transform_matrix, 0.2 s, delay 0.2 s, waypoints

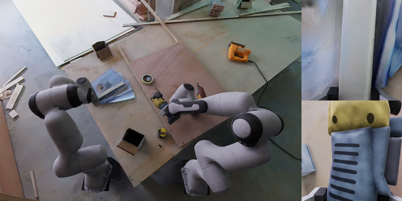R 365 -137 156, -19 32 -93, 60 -71 -36, 52. L 506 459 23, 0 0 -100, -76 -65 0, 33. Camera -93 -6 1224, 45 0 -89, 3 -100 2
right matrix: 0.777 0.602 -0.186 0.365 0.627 -0.711 0.318 -0.137 0.059 -0.364 -0.930 0.156; gripper: 0.052
left matrix: 0.649 -0.761 -0.003 0.506 -0.761 -0.649 -0.003 0.459 0.000 0.004 -1.000 0.023; gripper: 0.033

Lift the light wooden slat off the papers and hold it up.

right matrix: 0.827 0.553 -0.102 0.404 0.548 -0.754 0.362 -0.143 0.124 -0.355 -0.927 0.128; gripper: 0.011
left matrix: 0.648 -0.761 -0.002 0.504 -0.761 -0.648 -0.005 0.458 0.002 0.004 -1.000 0.024; gripper: 0.000
